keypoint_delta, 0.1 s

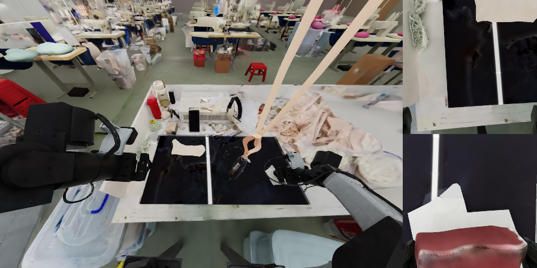R 426 565 207, 2 90 44, 100 -5 5, 89. L -209 329 146, 1 89 45, 100 1 -5, 98. Camera 629, 1 78 63, 100 -1 0

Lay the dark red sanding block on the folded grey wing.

R504517504494498494484506499 L500500500
